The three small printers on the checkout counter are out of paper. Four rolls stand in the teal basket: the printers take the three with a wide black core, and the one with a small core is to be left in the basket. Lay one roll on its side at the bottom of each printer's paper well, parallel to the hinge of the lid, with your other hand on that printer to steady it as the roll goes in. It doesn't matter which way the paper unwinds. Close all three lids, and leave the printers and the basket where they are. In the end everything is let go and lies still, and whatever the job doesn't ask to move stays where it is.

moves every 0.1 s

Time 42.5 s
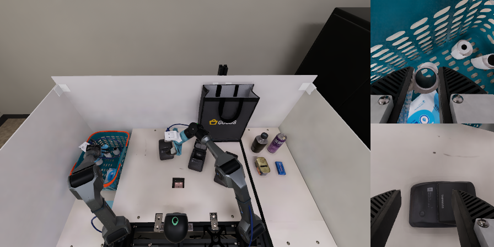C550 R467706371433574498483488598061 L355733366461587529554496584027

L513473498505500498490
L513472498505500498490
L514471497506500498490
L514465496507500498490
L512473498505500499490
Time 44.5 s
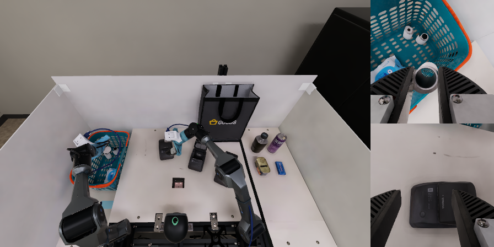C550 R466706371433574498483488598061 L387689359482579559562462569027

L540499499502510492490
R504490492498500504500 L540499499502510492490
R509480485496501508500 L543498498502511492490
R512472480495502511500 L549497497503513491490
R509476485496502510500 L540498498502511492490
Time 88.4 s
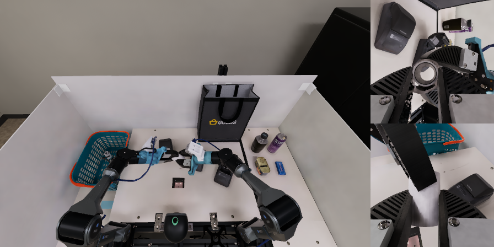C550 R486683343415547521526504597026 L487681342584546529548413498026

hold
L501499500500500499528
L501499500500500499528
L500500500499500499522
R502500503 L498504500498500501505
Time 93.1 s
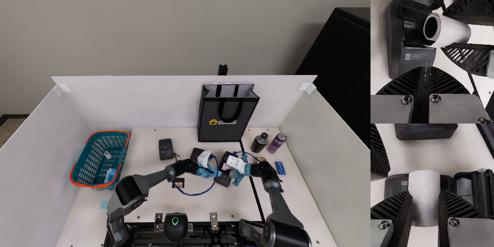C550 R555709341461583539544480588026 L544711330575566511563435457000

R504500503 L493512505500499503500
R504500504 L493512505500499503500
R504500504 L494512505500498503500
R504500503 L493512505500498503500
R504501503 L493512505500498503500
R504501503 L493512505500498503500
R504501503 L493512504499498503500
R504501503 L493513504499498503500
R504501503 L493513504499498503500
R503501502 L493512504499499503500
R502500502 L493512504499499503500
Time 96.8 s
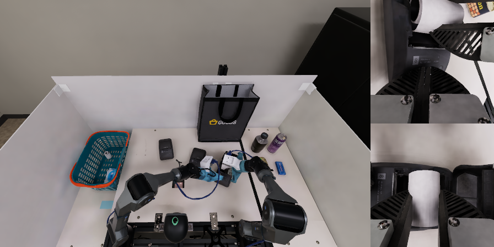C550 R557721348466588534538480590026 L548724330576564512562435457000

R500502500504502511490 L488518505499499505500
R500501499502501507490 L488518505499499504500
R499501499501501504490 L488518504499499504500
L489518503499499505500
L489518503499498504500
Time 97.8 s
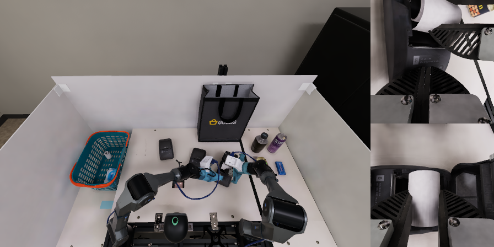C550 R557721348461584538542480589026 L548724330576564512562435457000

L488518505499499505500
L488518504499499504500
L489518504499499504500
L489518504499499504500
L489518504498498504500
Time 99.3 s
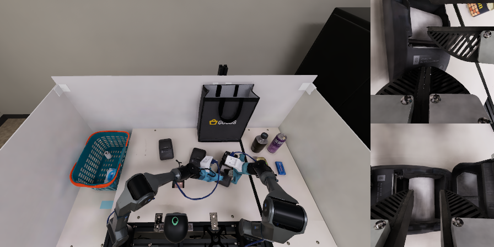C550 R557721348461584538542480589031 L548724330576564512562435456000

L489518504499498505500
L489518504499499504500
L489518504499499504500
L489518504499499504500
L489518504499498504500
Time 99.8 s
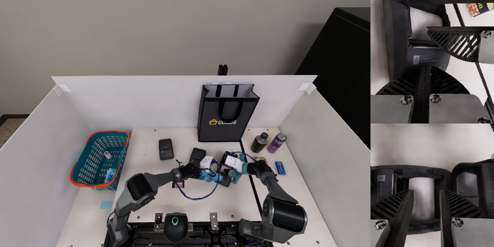C550 R557721348461584538542480589031 L548724330576564512562435456000

L489518504499498504500
L489518504498498505500
L488518504498498505500
L488518504498498505500
L489518504499499505500
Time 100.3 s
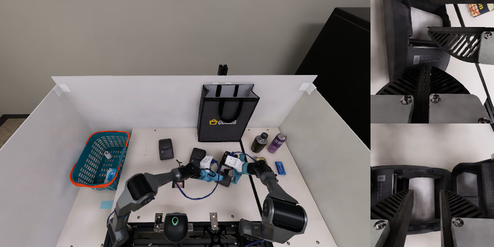C550 R557721348461584538542480589031 L548724330575564512562435457000

L489518504499499504500
L489518504499499504500
L489518504499499505500
L489518504499498504500
L489518504498498504500
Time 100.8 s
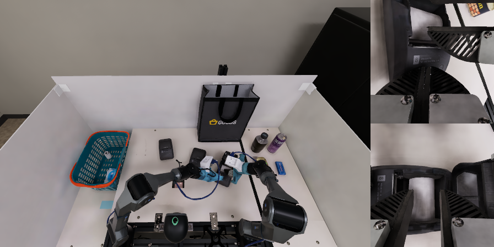C550 R557721348461584538542480589031 L548724330576564512562435456000

L488518504499499505500
L489518504499498505500
L489518504498498504500
L489518504499499504500
L488518504499499505500
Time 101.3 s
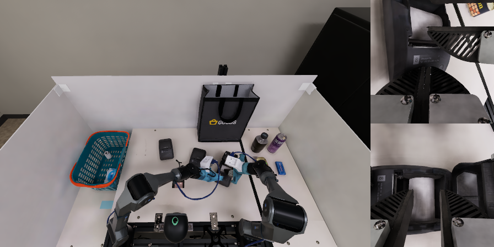C550 R557721348461584538542480589031 L548724330576564512562435456000

L488518504499498505500
L489518504498498504500
R501485496 L481504499500499503500
R502470492499500501500 L473491495502500503500
R501455493500500500500 L467479492504500501500
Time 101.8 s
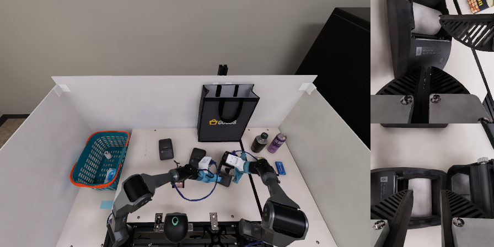C550 R558715347461584539542478588032 L545722328575565512562436455000

R499449493501500500500 L466470493506500500500
R500457502501499500500 L460471493507500500540
R502467510500499500500 L455474493506499500540
R506485521499499500530 L452481494506498501540
R509500527497500501530 L452485495505497501523
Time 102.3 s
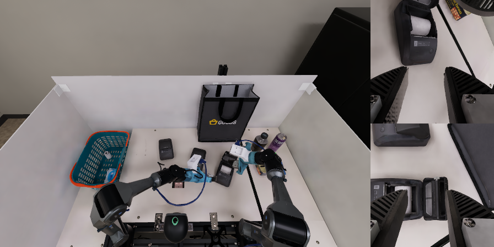C550 R560698354462582543541473587052 L531706325578559519559437449046

R509510525496499501517 L459491497504497502510
R506524517497499501500 L473499499502498502500
R503534509 L484507501
R501540503 L490511501499500503500
R499542500 L491512502499499503500
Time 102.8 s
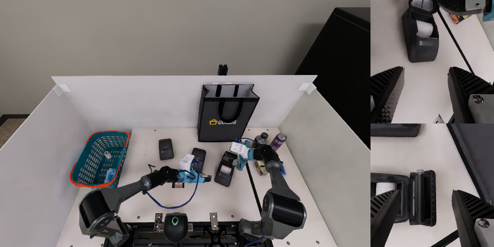C550 R563707360462583541541475588062 L524701324579557522559439447052

R497532495 L492511501498499503500
R495520491 L492511501498499503500
R491506482498500502500 L492511501498499503500
R488497475497500502500 L492510501499500503500
R484492467496500502500 L492511501499500503500
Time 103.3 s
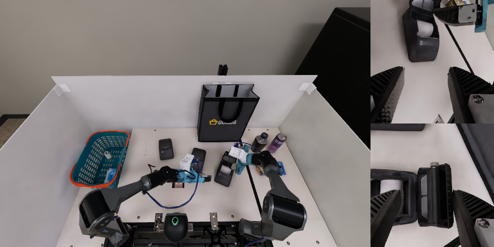C550 R562711356463583542542474587062 L524702324579558522559439448052

R482493462495500503500 L492510501499500503500
R479503456492499503500 L492510501499500503500
R477511454491498504500 L492511501498500503500
R479521457490498504500 L492511501498499503500
R480528460489498504500 L493510501499500503500
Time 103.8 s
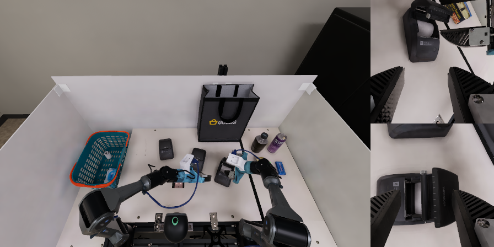C550 R555711343461584538544481588062 L524702325579558522559439448052

R485529469490498504500 L493510501499500503500
R488528477492499504500 L493510501499500503500
R492520486495499503500 L493510500499500503500
R494514492497499502500 L493510500499500503500
R496499492498499502500 L493510501499500503500
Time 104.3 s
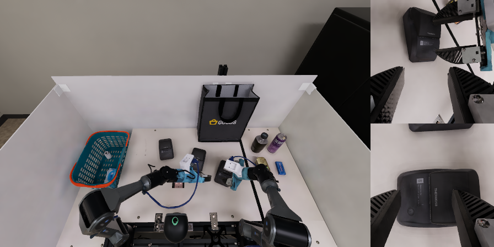C550 R552717337458585532543488589062 L524702325579558522560438448052

R496487490497499502500 L493511501499500503500
R497476489497499502500 L493510500499500503500
R498472488497499501500 L493510501499500503500
R499475487497499501500 L493510501499500503500
R499486489497499501500 L493510501499500503500
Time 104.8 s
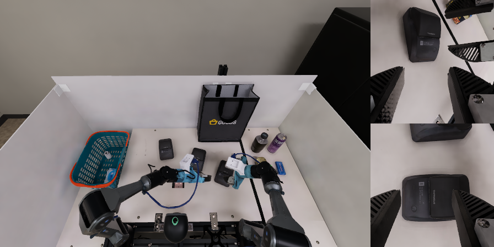C550 R552707335458585532543487589062 L524702325579558522559439448052

R500489491497499501500 L493510500499500503500
R501490492 L493510500499500503500
R501490493 L493510501499500503500
R500491493 L493511501499500503500
R500493493 L493510500499500503500
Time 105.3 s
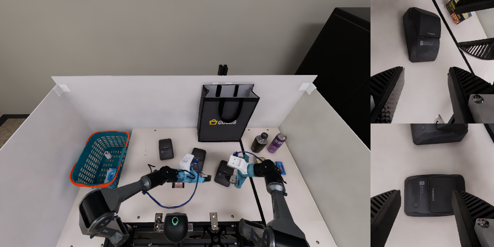C550 R553702335458585532543488589062 L524702325579558522559439448052

R500494493 L493510500499500503500
R500494493 L493510500499500503500
R500494494 L493510501499500503500
R500496494 L493510501499500503500
R499499494 L493510500499500503500
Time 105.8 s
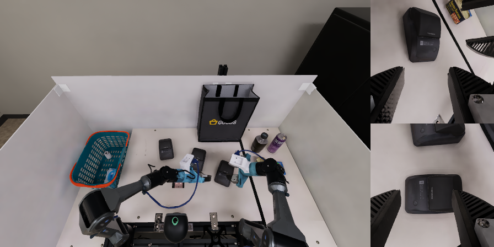C550 R554699334458585532543488590062 L524702325579558522559439448052

R498502494 L493510500499500503500
R498502495 L493510501499500503500
R498502495 L493510501499500503500
R498502495 L493510500499500503500
R498503495 L493510501499500503500
R498503495 L493510501499500503500
R499503495 L493510501499500503500
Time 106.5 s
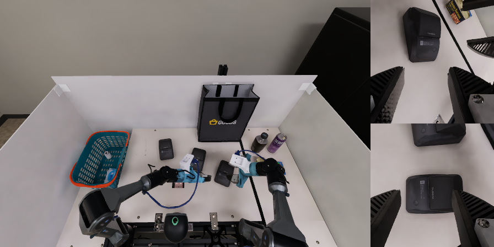C550 R554698334457585531543488590062 L524702325579558522559439448052

R499503496 L493510500499500503500
R498503496 L493510501499500503500
R498502496 L494509500
R498502496 L494509500
R498503496 L494509500
R498503496 L494509500
R498502496 L494509500
R498503496 L495509499
R498502496 L495508499
R498502496 L495508499
R498503496 L495508499
R498503496 L495509499
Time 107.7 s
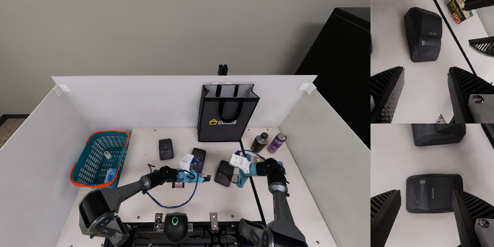C550 R554698334457585531543488590062 L523702325578558522560439448052

R498502496 L495508500
R498502496 L496507500
R498503496 L496506500
R498503496 L497506500
R498503496 L497506500
R498503496 L497506500
R498503496 L497506500
R498502496 L497506500
R499502497 L497506500
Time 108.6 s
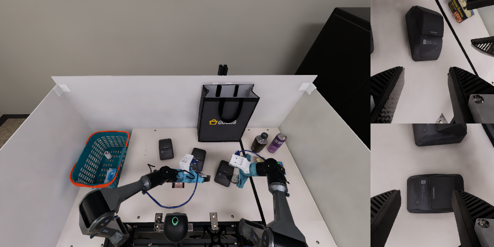C550 R554699333457585531543489590062 L523703325578559522560440448052

R499502498 L497505500
R499502498 L498504500
R499502498 L499503499
R499502499 L499503499
R499502499 L499503500
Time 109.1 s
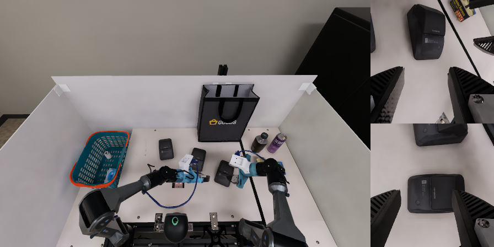C550 R554699333457585531543489590062 L522704325577559522561440448052

R500502499 L500502500
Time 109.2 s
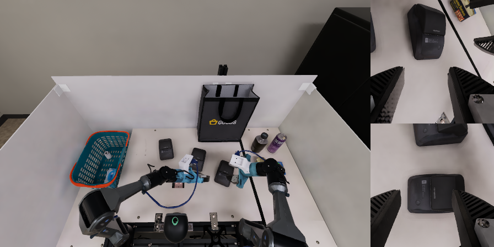C550 R554699333457585531543489590062 L522704325577559522561440448052

done
